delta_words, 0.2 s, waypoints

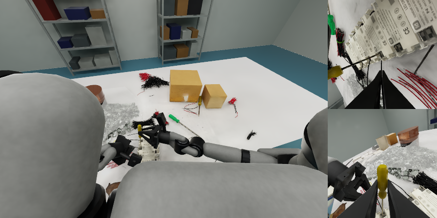R -99 458 287, -97 3 24, 24 37 90, 17. L -145 523 243, 36 81 47, -38 59 -71, 2. Base. Camera 573, 1 73 69, 100 -1 0

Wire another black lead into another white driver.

R right 1 down 1 away 2 close 17 L right 1 down 1 away 1 tipaway 0 close 1 B500500500
